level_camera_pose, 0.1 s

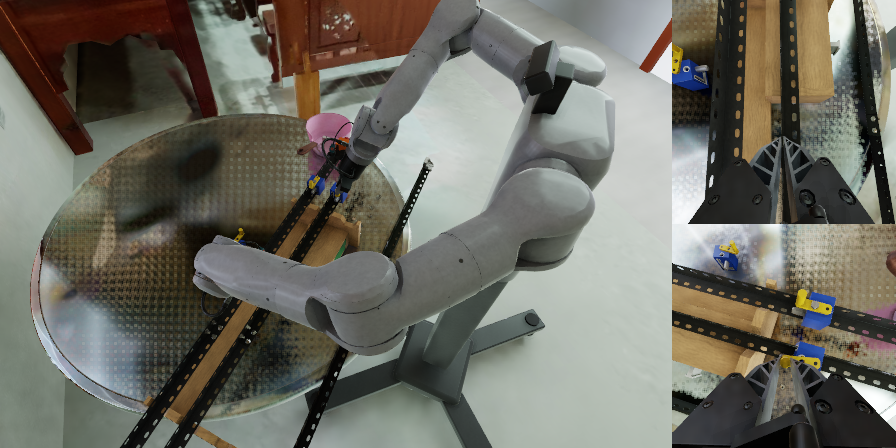R 4 797 756, -35 93 6, 18 0 98, 11. L -172 833 437, 13 95 28, 90 0 -43, 2. Camera 940, 0 78 62, 100 0 0
R501699439465593506518500598011 L457708359513595528590500457002

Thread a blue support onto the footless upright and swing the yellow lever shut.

R500699439465593510528500596000 L457708359513595528590500457000
